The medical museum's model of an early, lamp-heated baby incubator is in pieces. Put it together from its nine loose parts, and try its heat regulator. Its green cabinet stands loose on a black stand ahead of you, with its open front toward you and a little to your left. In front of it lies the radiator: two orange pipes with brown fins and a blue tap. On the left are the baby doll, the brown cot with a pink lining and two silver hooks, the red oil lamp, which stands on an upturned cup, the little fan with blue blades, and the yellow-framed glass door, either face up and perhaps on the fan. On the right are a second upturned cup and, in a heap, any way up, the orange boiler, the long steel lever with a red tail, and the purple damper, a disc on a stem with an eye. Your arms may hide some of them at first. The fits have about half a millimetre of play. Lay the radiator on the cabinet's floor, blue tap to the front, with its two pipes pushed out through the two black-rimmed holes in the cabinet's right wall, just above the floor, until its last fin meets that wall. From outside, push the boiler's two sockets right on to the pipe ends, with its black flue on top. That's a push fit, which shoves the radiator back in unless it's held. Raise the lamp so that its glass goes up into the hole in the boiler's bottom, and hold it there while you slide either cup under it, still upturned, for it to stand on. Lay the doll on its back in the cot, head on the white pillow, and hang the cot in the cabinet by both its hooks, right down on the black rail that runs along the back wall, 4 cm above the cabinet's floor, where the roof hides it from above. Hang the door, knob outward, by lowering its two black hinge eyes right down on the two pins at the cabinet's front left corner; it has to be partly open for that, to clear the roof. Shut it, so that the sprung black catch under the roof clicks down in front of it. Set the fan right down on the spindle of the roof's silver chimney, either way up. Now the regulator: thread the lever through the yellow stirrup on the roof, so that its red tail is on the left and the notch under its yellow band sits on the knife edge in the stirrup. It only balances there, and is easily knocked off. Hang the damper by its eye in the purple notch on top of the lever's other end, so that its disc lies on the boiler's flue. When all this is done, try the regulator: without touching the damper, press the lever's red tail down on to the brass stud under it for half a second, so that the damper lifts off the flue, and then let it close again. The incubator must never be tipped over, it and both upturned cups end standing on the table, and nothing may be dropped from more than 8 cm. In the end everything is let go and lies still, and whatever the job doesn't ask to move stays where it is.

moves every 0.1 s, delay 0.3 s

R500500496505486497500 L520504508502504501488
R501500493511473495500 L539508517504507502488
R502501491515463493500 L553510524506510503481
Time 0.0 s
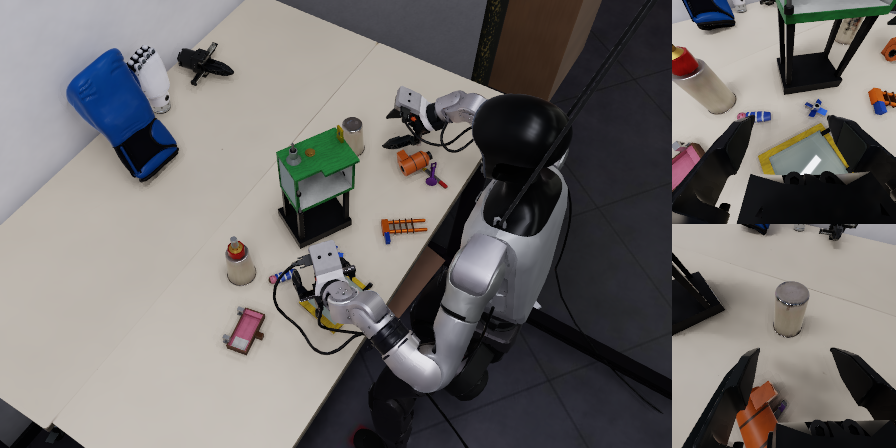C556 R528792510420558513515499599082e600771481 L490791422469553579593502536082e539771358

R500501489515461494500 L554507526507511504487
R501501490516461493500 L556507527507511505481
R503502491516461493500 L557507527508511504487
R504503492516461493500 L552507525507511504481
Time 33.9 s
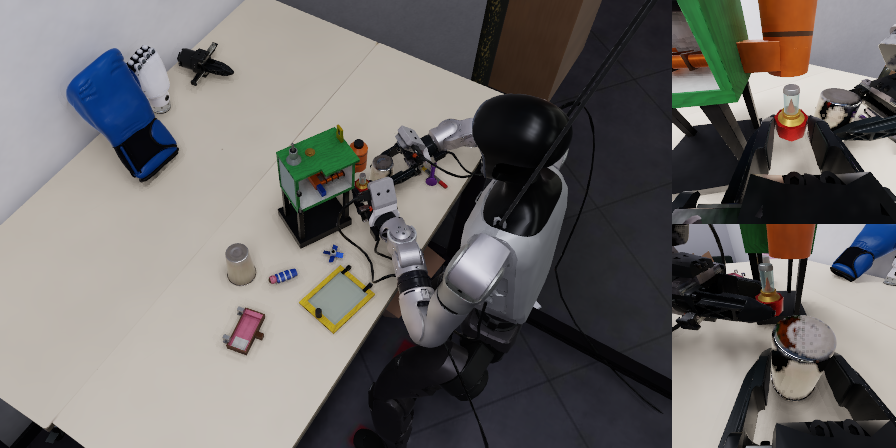C556 R523798483413530460458501591053e600758490 L512790472458515589590502543035e541782385

L498500503
hold
L501502501
L502502501
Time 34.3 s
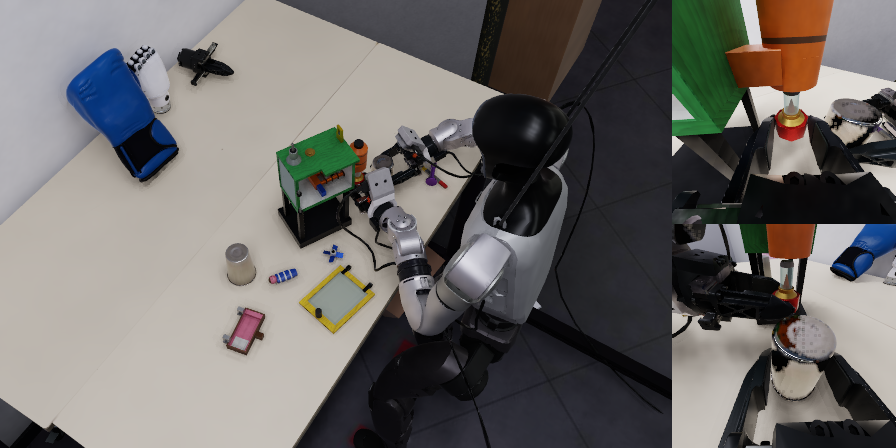C556 R523798483413530460458501591053e600758490 L510789475452516586587504548035e541782390

L502502501
hold
hold
hold
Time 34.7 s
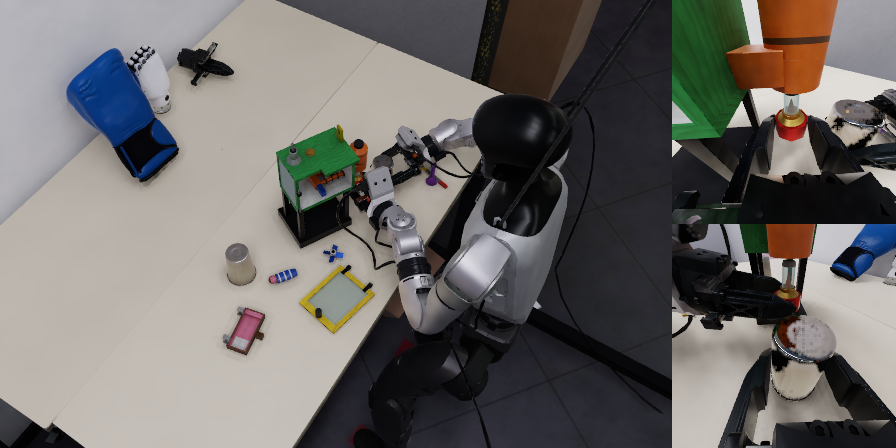C556 R523798483413530460458501591053e600758490 L510789476451516586587503549035e541782391

hold
hold
hold
L500498500
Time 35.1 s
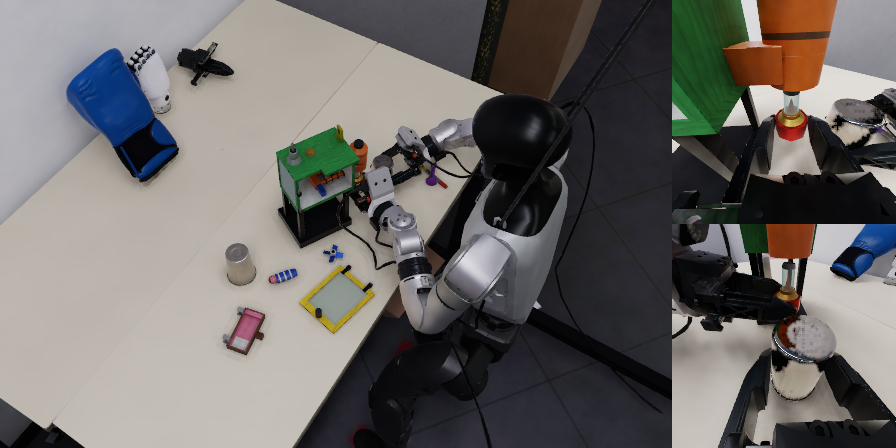C556 R523798483413530460458501591053e600758490 L510790475451517586587503549035e542782391

L500497500501500501490
L501497500
L501496501
L501496501
L501496500
L501496500
L500496500
L500497500
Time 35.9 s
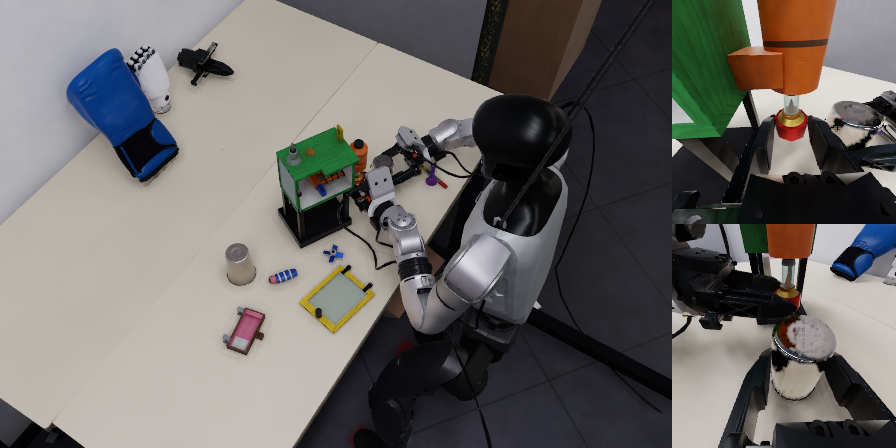C556 R523798483413530460458501591053e600758490 L510789475451516586587503549035e542782391

L500497500
L499496500
L499496500
L499496501
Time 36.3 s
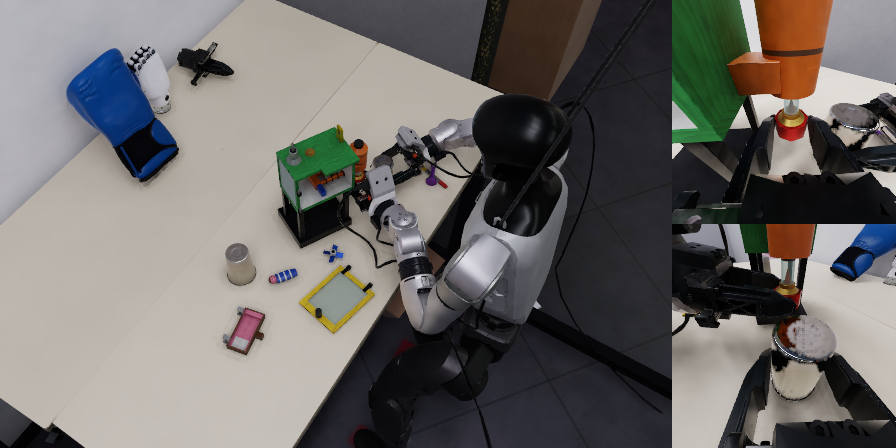C556 R523798483413530460458501591053e600758490 L510788475451515586587503549035e542782391

L500497500
L500498500
hold
hold
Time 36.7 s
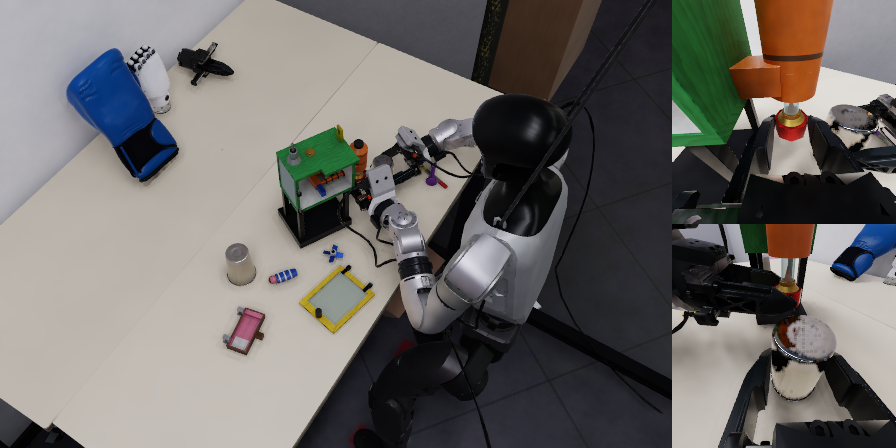C556 R523798483413530460458501591053e600758490 L510788475451515586587503549035e542782391

hold
R498501499 L500496500
R496501498 L500494500
R492501496 L500492500
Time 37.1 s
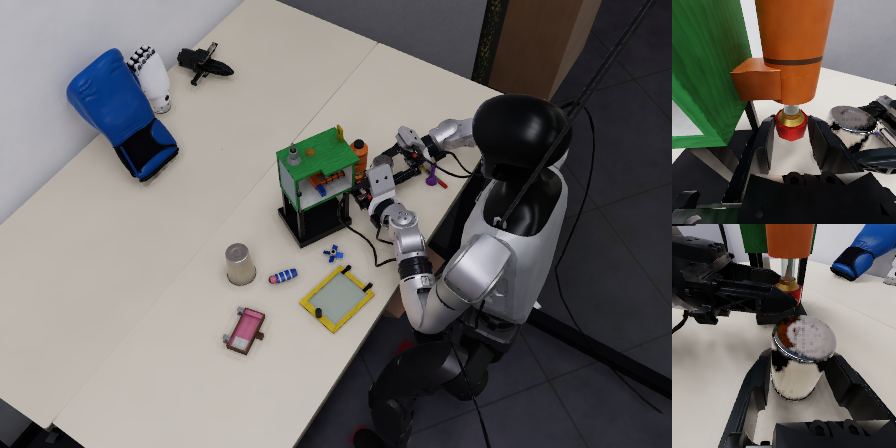C556 R523798483413530460458501591053e600758490 L510787475451515586587503549035e542782391

R488501495 L500492500
R484501491 L500494500
R481501489 L500498500
R480501488
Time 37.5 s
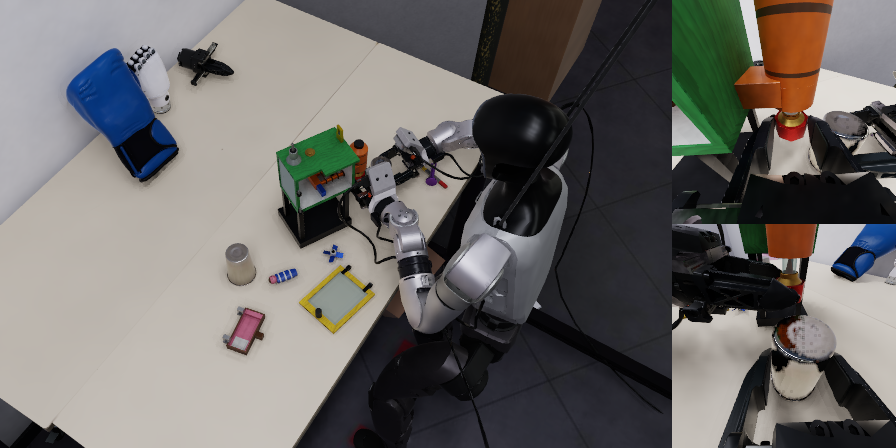C556 R521798482413529460458502591053e598759490 L510785475451515586587503549035e541782391

R481501487
R486501491
R489500493
R490500495
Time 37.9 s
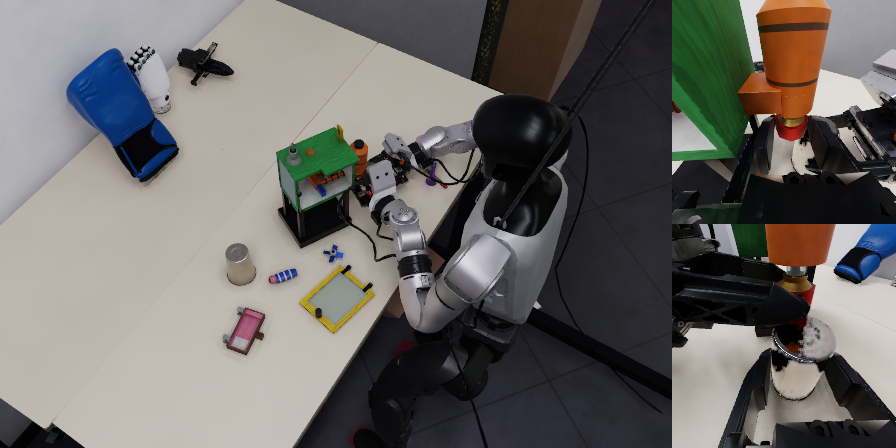C556 R515798478413529460459502591053e594761489 L510784475451515586587503549035e541782391

R490500494
R491500494
R492500495
R495500497
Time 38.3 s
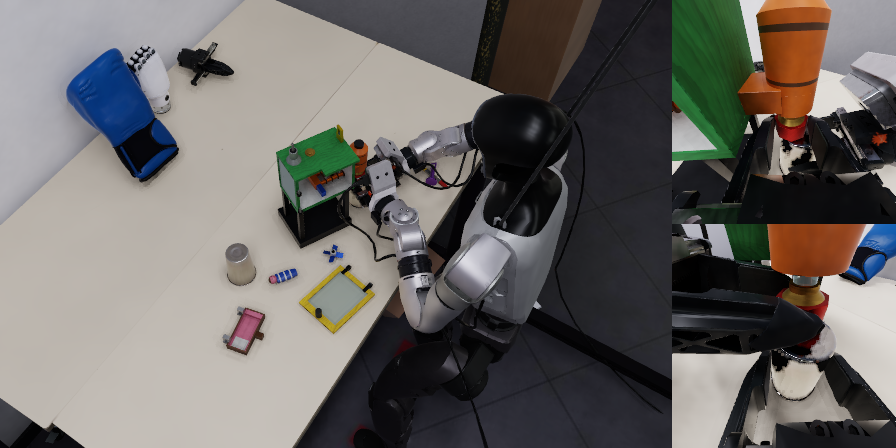C556 R511798475413529460459502591053e591762488 L510784475451515586587503549035e541782391

R497500499 L500501500
L500502500
L500502500
L500503500
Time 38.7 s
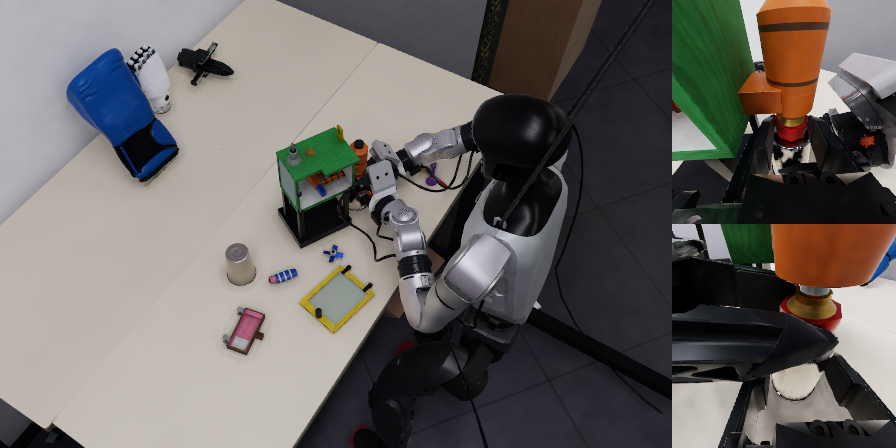C556 R509799474413529460459502591053e589763488 L510784475451515586587503549035e541782391

L500504499
L501505499
R499500499501499500523 L501504499
R499500499500500501523 L501504499
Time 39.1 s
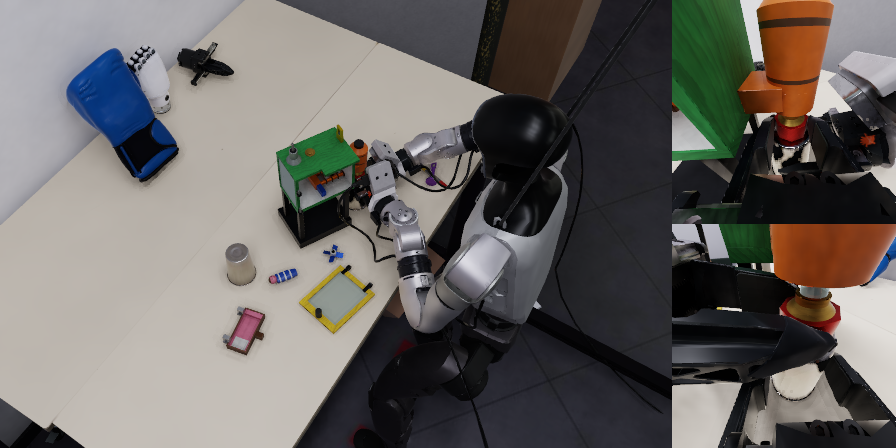C556 R508799474413530460459502591053e589763488 L510785476451515586587503549035e541782391

R500500500500500501520 L501503499
L501502499
L501502499
L501502499
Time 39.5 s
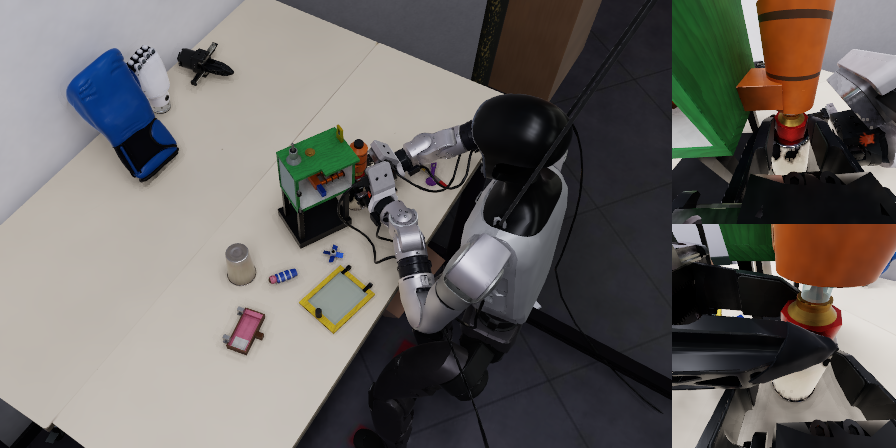C556 R508799474413530460458501591073e589763488 L510785476451515586587502549035e541782391

L501502499
L501502499499500500514
L501502500499500500509
L500502500499500500508
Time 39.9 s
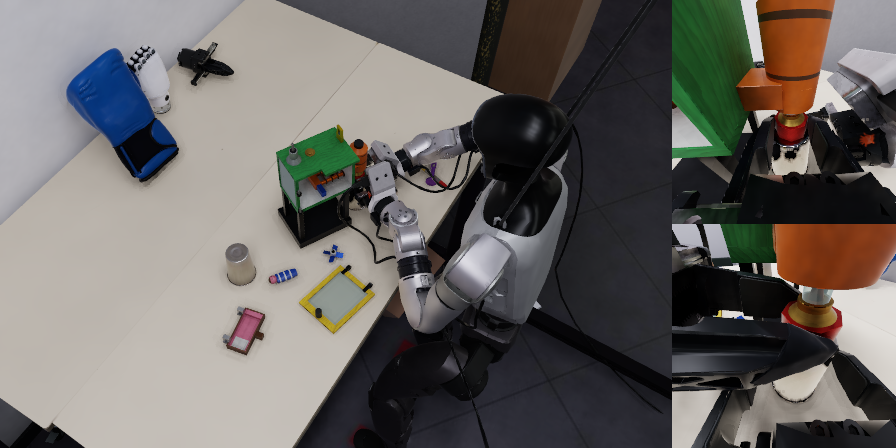C556 R508799474413529460458501591075e589763488 L510785476451515586587503549035e541782391

hold
hold
hold
hold
